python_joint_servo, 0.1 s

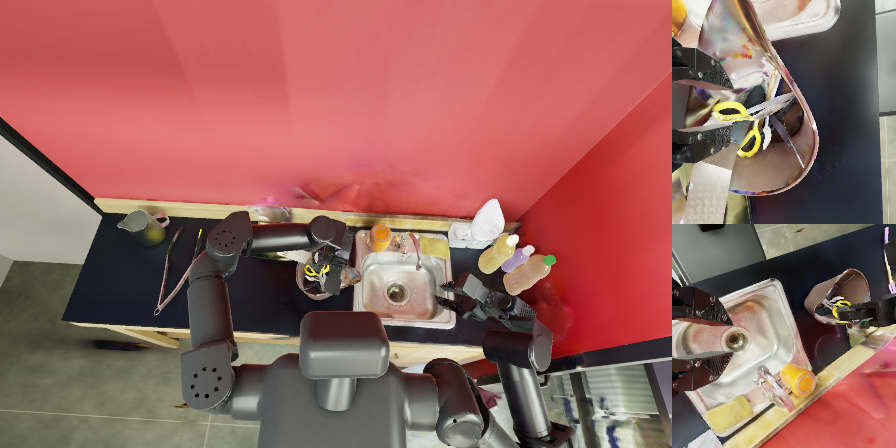R joints 35 -41 -42 -150 1 48 80, 299 -311 278, 37 44 -82, 88 -46 15, 30. L joints -89 20 -109 -90 -20 -22 -76, 415 39 137, 11 16 -98, 11 98 18, 41. Camera -5 8 1313, 45 1 -89, 6 -100 2
right.servo_j([0.615, -0.720, -0.737, -2.623, 0.026, 0.831, 1.392])
right.gripper.move(0.030)
left.servo_j([-1.559, 0.341, -1.908, -1.562, -0.350, -0.376, -1.324])
left.gripper.move(0.041)

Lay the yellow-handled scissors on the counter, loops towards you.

left.servo_j([-1.548, 0.359, -1.917, -1.560, -0.383, -0.389, -1.278])
